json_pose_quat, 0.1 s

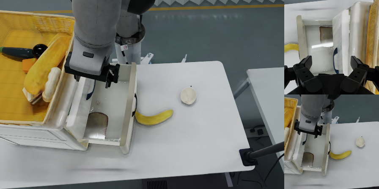R 626 15 388, 6 -24 -97, -2 -97 24, 80. Camera 909 195 865, -47 -5 -88, -11 99 1
{"arm": {"position": [0.626, 0.015, 0.388], "rotation": [0.122, 0.992, -0.008, 0.030], "gripper": 0.080}}

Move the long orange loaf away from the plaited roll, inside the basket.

{"arm": {"position": [0.580, -0.038, 0.452], "rotation": [0.054, 0.997, -0.026, 0.054]}}
